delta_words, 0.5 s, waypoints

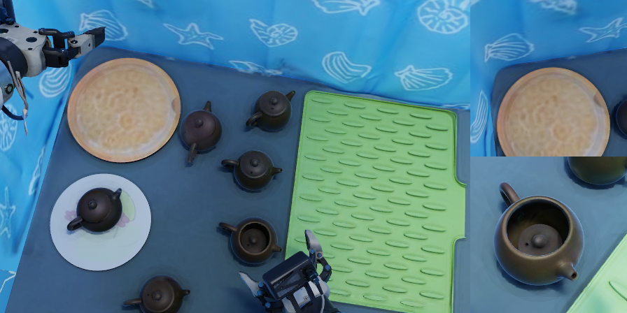R 61 823 96, -49 35 80, 85 0 52, 120. L -239 589 380, 30 51 81, 95 -5 -32, 120. Camera 920, 0 95 30, 100 0 0

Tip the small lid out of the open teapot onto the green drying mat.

R left 5 down 2 near 1 tipaway 0 L left 1 up 4 tipaway 0
